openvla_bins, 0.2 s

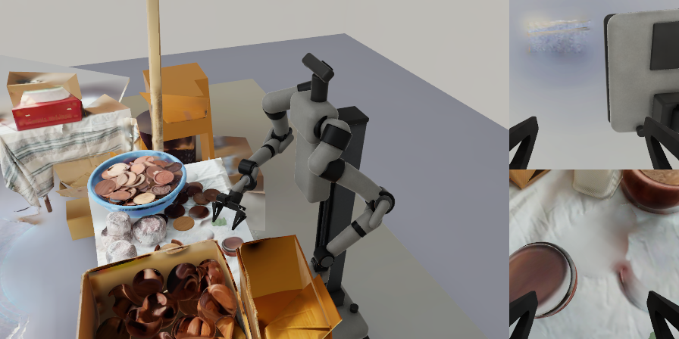R -122 214 1773, -38 92 -12, -85 -30 43, 89. L 233 526 1751, -9 83 55, -24 -55 80, 89. Base. Camera 1256, 0 -83 -56

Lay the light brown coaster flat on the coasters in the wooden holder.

114 119 144 129 142 137 255 128 128 128 128 128 128 252 128 128 128
